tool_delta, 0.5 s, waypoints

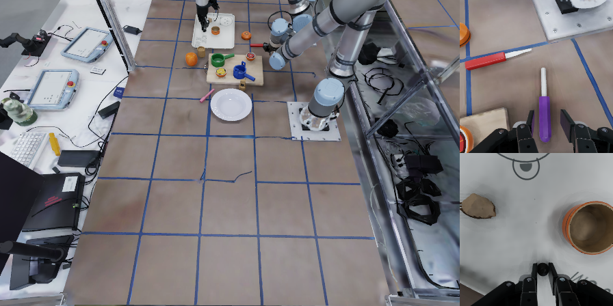R -141 979 1481, 0 100 0, 50 0 -87, 15. L 295 934 1197, 13 87 48, 97 0 -26, 36. Camera 1000, 3 88 48, 100 -3 0

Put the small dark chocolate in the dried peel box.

R504504468500500500485 L500500500500500500501
